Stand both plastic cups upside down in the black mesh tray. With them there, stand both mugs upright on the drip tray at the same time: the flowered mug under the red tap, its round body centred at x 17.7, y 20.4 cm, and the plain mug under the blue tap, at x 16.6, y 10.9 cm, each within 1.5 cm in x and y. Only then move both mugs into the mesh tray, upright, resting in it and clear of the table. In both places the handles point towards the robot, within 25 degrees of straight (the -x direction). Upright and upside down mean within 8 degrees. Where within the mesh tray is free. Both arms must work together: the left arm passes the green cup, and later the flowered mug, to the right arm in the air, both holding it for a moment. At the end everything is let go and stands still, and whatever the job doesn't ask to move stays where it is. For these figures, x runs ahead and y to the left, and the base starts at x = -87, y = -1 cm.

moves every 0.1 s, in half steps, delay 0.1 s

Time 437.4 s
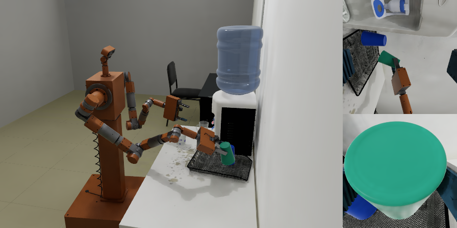C520 R576693629588547500490518402063e452702659 L527673723582513444516401500087e435724803 E500530

R512522515482480520500e538454517
R508518519484480516500e530460516
R507516521486478514500e526462515
R505512524489480511500e524466511
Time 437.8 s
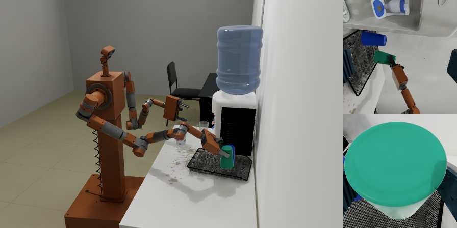C520 R578698633580560507505505400063e459694662 L527673723582513444516401500087e435724803 E500530

R503506522493486509500e517474510
R502504516495490507500e513480506
R501502510496492502500e506488503
Re502496500
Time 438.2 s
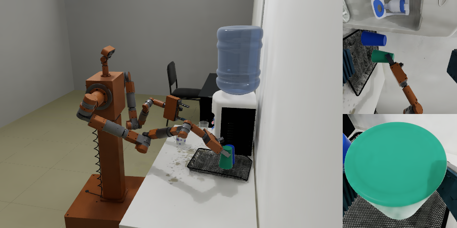C520 R578700636576564511514500401063e462689664 L527673723582513444516401500087e435724803 E500530

hold
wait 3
R500506500
R500512498
R500514500
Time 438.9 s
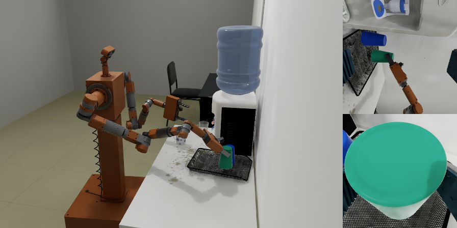C520 R578700636576564511514500401063e462689664 L527673723582513444516401500087e435724803 E500530

R500510500
R500510500
R500510500
R500510500
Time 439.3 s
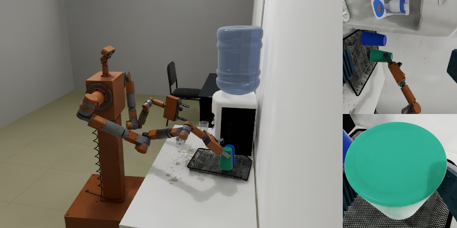C520 R578702636576564511514500401063e461690664 L527673723582513444516401500087e435724803 E500530

R500508500e494510487
R500508500e494512485
R500508498
R500508500
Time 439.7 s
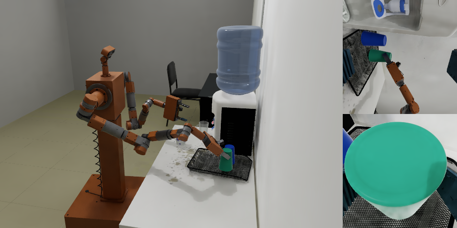C520 R578704636576564511514500401063e461692663 L527673723582513444516401500087e435724803 E500530

R500508500
R498508500
R500510500
R500510500
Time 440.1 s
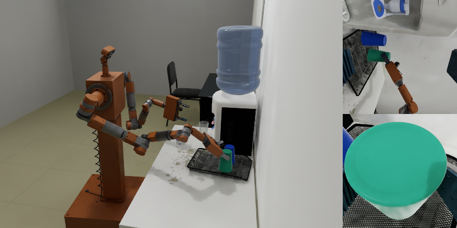C520 R578706636576564511514500401063e460692663 L527673723582513444516401500087e435724803 E500530

R500506500
hold
Re499504490
Re497504492
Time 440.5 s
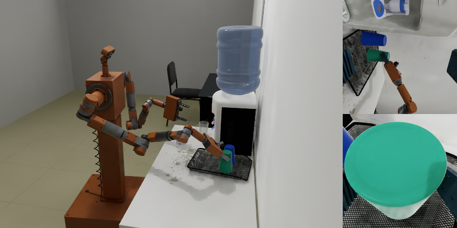C520 R578706637576564511514500401063e460693662 L527673723582513444516401500087e435724803 E500530

hold
hold
hold
hold
R498502500500500500525
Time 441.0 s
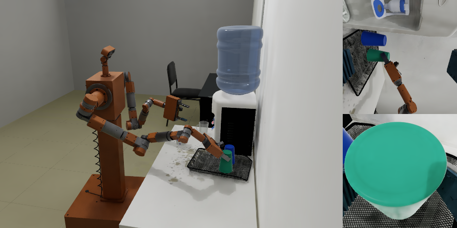C520 R578706636576564511514500401063e460693662 L527673723582513444516401500087e435724803 E500530

R500500500500500500525
R500500500500500502517
hold
hold
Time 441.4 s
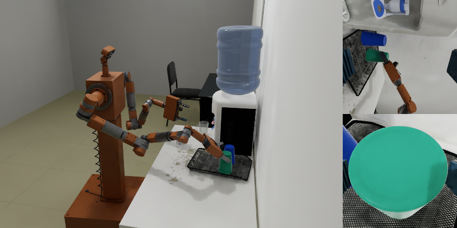C520 R578707637576564511514501401087e460693662 L527673723582513444516401500087e435724803 E500530

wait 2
R496490498
R492478499
R490474497
R494484499
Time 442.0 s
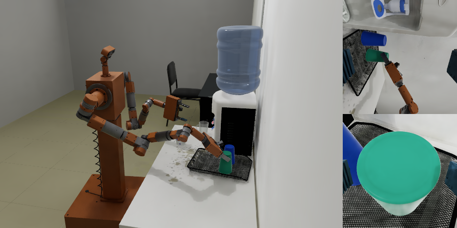C520 R576704636575565512514501401087e460693662 L527673723582513444516401500087e435724803 E500530

R494484499
R490478499
R490474499
R494482499
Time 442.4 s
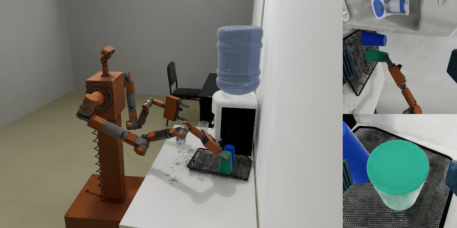C520 R575700636575565511514501401087e460692661 L527673723582513444516401500087e435724803 E500530

R494484499e499504490
R490478499e499504488
R489476495
R494484497
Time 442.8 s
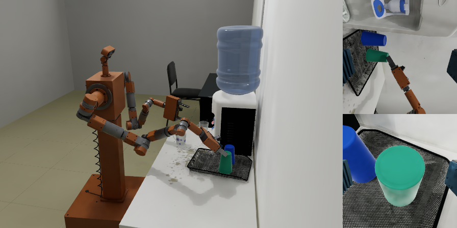C520 R573695636575565511514501401087e461692660 L527673723582513444516401500087e435724803 E500530

R498494498
hold
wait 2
L504506502506500499500e504500502
L511524509518496498500e506500503
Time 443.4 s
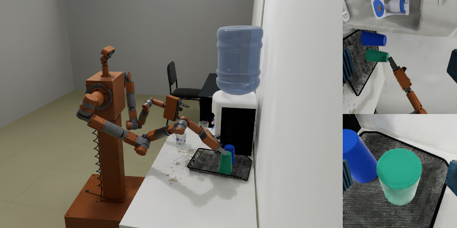C520 R572695636575565511514501401087e461691660 L527673723581514444516401498087e435724803 E500530

L519544520534492494500e507500507
L524564529549492490500e507500509
L527574543561490491500e511500511
L531580557571488491500e515498510
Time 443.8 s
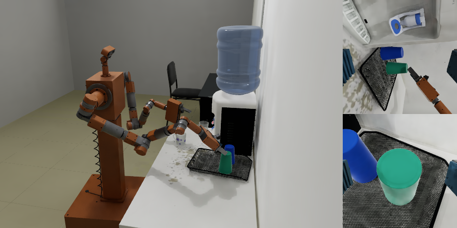C520 R572695636575565511514501401087e461691660 L532686730586527458512407464087e437724804 E500530

L530578567578488493500e516498512
L526574577580488494500e516498514
L522562584578490497500e516498514
L516552585577490501500e516498514
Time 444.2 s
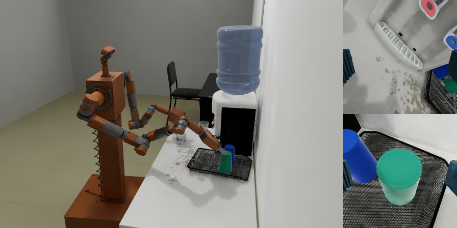C520 R572695636575565511514501401087e461691660 L538702748590541487514445418087e440724807 E500530

L510542583571490501500e514498512
L507530576561492503500e512498513
L504522562551492506500e511498509
L502512546537494504500e509498505
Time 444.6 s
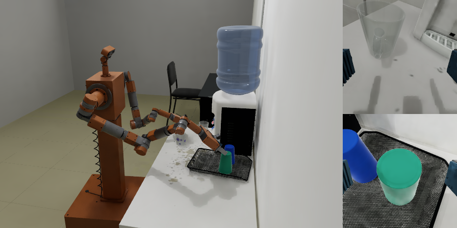C520 R572695636575565511514501401087e461691660 L540710764589543515521490403087e443723809 E500530

L499506526520498502500e503500506
L499504510508498501500e502500502
hold
hold
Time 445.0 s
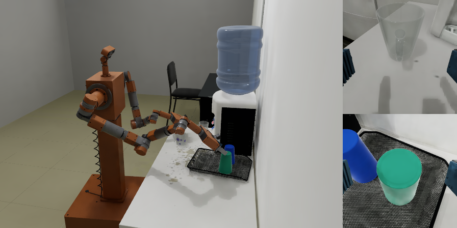C520 R572695636575565511514501401087e461691660 L540711768588542520523500403087e444723810 E500530

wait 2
L508506501500502500495
L515512504500502500495
L509510505500500500492
L509508505500500500492e483506492
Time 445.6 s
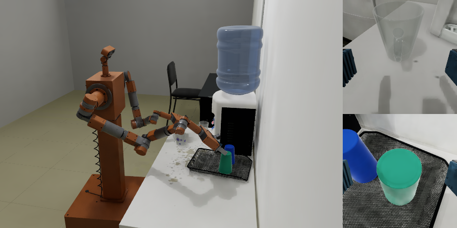C520 R572695636575565511514501401087e461691660 L541712768589542519521500402081e443723811 E500530

L513510505500502500492e481506492
L508512503500502502492
L509508505500500500492
L511508505500500500492
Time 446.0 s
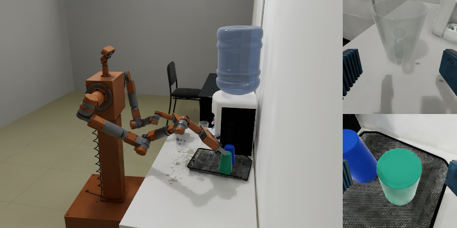C520 R572695636575565511514501401087e461691660 L543714768589542518520500402070e442724811 E500530

L510508503500500500492
L508506501500500500492
L508504503500500500492
L508504503500500500492e491502495
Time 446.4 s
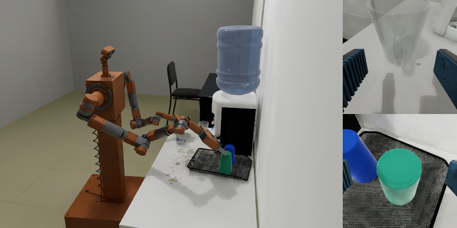C520 R572695636575565511514501401087e461691660 L545715769589542518520500402059e442724811 E500530

L506504503500500500492e491502493
L506506501500500500492
L506506501500500500492
L506504503500500500492
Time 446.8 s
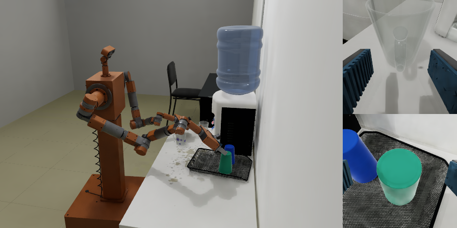C520 R572695636575565511514501401087e461691660 L547716770589542518520500402048e442724811 E500530

L506504501500500500492
L506504501500500500492
L508504503500500500493
L508504503
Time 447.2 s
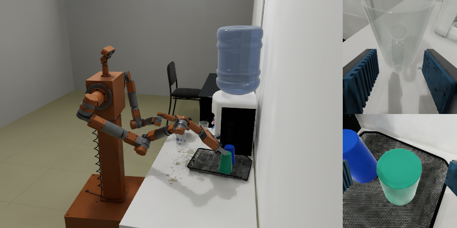C520 R572695636575565511514501401087e461691660 L548717770589542518520500402038e442724812 E500530

L506504501
L506502501
L504502502
hold
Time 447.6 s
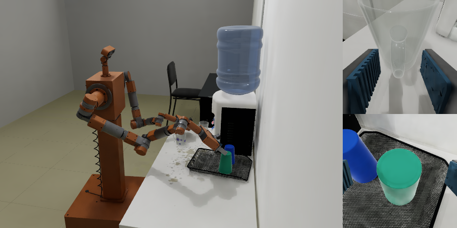C520 R572695636575565511514501401087e461691660 L550718770589542518520500402037e443724812 E500530

hold
hold
L500500500500500500463
L500500500500500500463
L500500500500500500474
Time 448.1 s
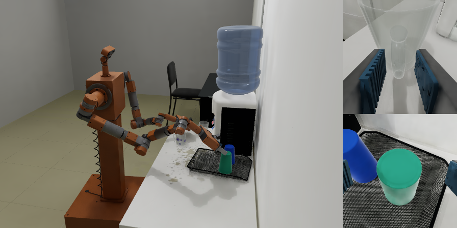C520 R572695636575565511514501401087e461691660 L550718770589542518520500402014e443724812 E500530

L500500500500500500486
L500500500500500500491
L500500500500500500491
L500500500500500500491
L500488500
L500478500
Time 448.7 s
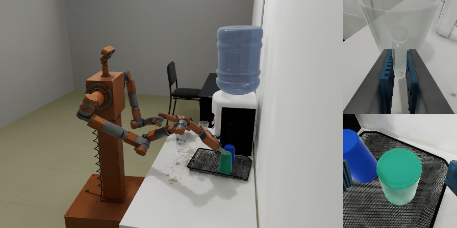C520 R572695636575565511514501401087e461691660 L550718770589542518520500402010e443724812 E500530

L500476500
L500474500
L500474500
L502474498
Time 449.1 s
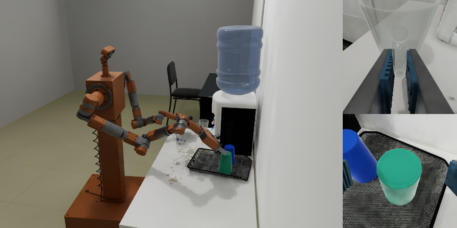C520 R572695636575565511514501401087e461691660 L550713771589543519521500402010e445723811 E500530

L502484500
L500494500
hold
hold
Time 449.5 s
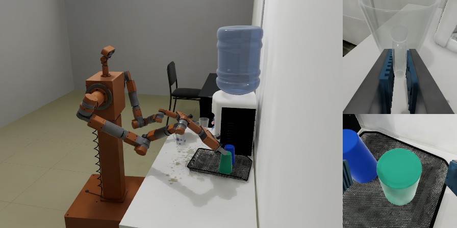C520 R572695636575565511514501401087e461691660 L550711771589543519520500402010e445721807 E500530

L497502446502514502491e498496480
L485498325502546502491e487488441
L461486243498566500491e480480416
L455482294498550500491e484480431
L478490416500520500491e494490468
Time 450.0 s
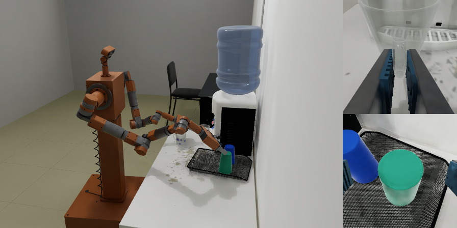C520 R573695636575565512515501401087e461691660 L543708728589543484482500402010e443719799 E500530

L496496486
hold
hold
hold
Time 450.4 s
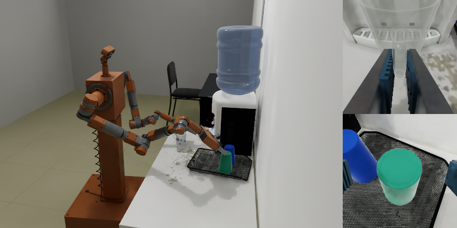C520 R572695636575565511514501401087e461691660 L543709727589543484482501402010e442718796 E500530

hold
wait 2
L509500493
L518500486
L522500483
